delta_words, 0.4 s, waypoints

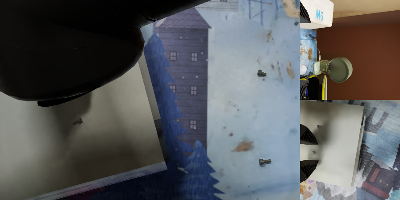R -99 749 170, -1 100 0, -42 0 91, 29. L -266 641 298, 8 28 96, 100 0 -9, 94. Camera 854, -4 98 17, 100 4 0

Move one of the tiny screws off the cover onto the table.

R right 1 down 7 tipaway 0 close 1
